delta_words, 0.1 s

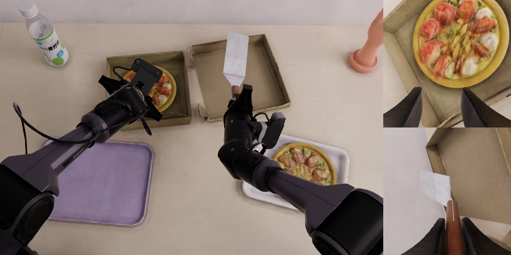R 105 731 398, 9 50 86, -19 86 -48, 15. L -157 746 423, -14 83 54, 81 41 -42, 39. Camera 874, -1 91 41, 100 1 0

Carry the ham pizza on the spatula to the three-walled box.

R right 8 down 31 away 6 tipnear 2 cw 4 tipright 5 close 15 L right 14 up 14 away 1 tipaway 2 cw 5 tipleft 5 open 1
